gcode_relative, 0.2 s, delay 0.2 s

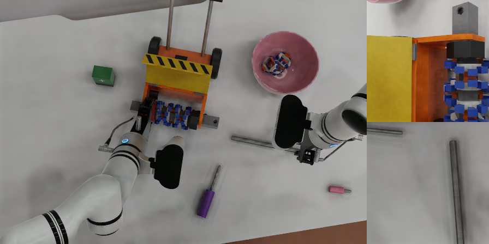R 298 -272 42, 2 5 -100, 93 -35 0, 19. L 428 43 47, 66 -25 -71, -66 24 -71, 44. Camera 152 9 975, 25 -4 -97, -15 -99 0

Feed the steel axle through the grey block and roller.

T1 G91 G1 X1.9 Y3.9 Z-11.0 A0.0 B0.0 C0.0 S17.9
T2 G91 G1 X0.0 Y0.0 Z0.0 A0.0 B0.0 C0.0 S0.6
